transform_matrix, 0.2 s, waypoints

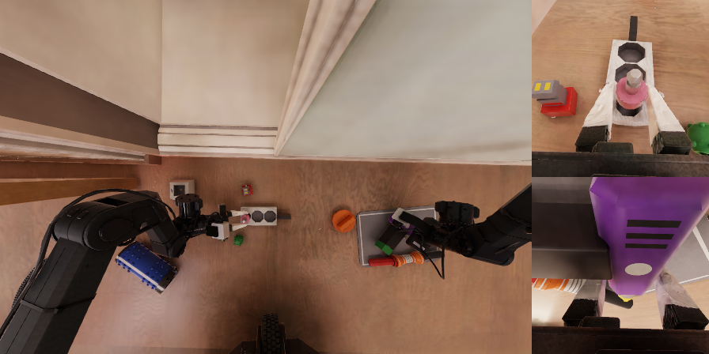R 142 -507 39, -20 -20 -96, 77 -64 -3, 44. L 197 84 63, 2 -93 -38, -100 -3 0, 29. Camera 357 7 605, -3 0 -100, -1 -100 0
right matrix: 0.605 0.770 -0.200 0.142 0.746 -0.637 -0.196 -0.507 -0.279 -0.030 -0.960 0.039; gripper: 0.044
left matrix: 0.011 -1.000 0.025 0.197 -0.376 -0.027 -0.926 0.084 0.927 0.000 -0.376 0.063; gripper: 0.029

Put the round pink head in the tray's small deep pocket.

right matrix: 0.607 0.764 -0.219 0.134 0.730 -0.645 -0.227 -0.519 -0.315 -0.022 -0.949 0.037; gripper: 0.000
left matrix: 0.022 -1.000 0.020 0.197 -0.372 -0.026 -0.928 0.083 0.928 0.013 -0.373 0.061; gripper: 0.000
